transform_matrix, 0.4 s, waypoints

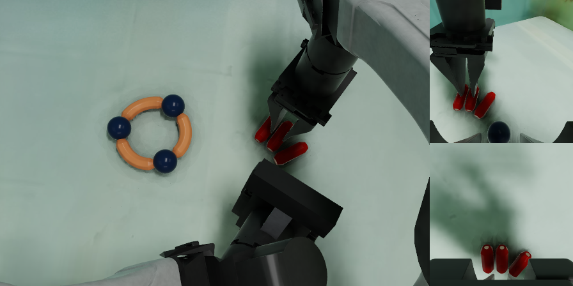R 284 -89 44, -11 8 -99, -53 -85 -1, 17. L 193 -103 36, 77 -42 -48, -48 -88 1, 52. Camera 85 -15 649, 28 3 -96, 9 -100 0
right matrix: 0.839 -0.532 -0.112 0.284 -0.526 -0.846 0.083 -0.089 -0.138 -0.011 -0.990 0.044; gripper: 0.017
left matrix: 0.424 -0.477 0.769 0.193 -0.221 -0.879 -0.423 -0.103 0.878 0.009 -0.478 0.036; gripper: 0.052

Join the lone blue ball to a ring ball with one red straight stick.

right matrix: 0.836 -0.533 -0.128 0.281 -0.527 -0.846 0.078 -0.088 -0.150 0.003 -0.989 0.024
left matrix: 0.426 -0.502 0.752 0.204 -0.251 -0.865 -0.435 -0.107 0.869 -0.003 -0.495 0.016
